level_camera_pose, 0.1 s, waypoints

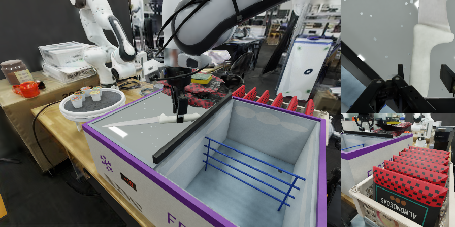R 21 284 476, -1 100 -1, -16 1 99, 56. Camera 553, -1 50 87, 100 1 0
R505571369499600499484501599056

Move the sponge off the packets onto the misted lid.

R508558373503600502465499594056
